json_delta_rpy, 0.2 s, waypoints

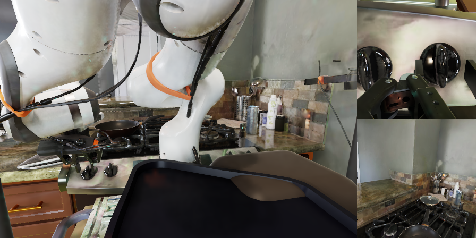R 151 299 4, 32 -1 -95, 4 100 0, 45. Camera -488 90 295, 96 -18 -20, -18 -98 -2

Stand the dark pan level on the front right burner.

{"arm": {"position": {"x": 57.1, "y": -28.7, "z": 118.6}, "rotation": {"roll": 9.3, "pitch": 4.2, "yaw": -2.6}, "grip": 0.49}}
